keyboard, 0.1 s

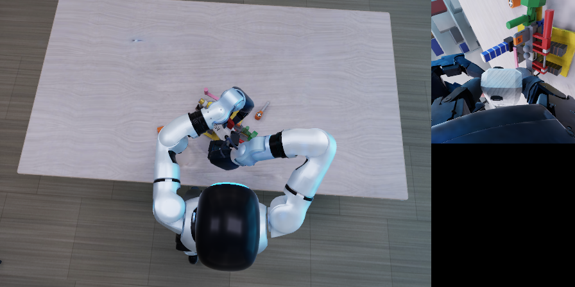R 45 807 205, 13 49 86, -43 81 -40, 44, tips -20 62 129, -18 115 127, -51 51 54. L 44 784 251, -43 79 -44, 69 60 41, 36, tips 4 60 127, 5 105 133, 43 43 56. Camera 996, 0 97 23, 100 0 0

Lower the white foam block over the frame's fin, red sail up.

R> r1 x44 L> x36 thumb -2 7 -2 index -1 -6 -2
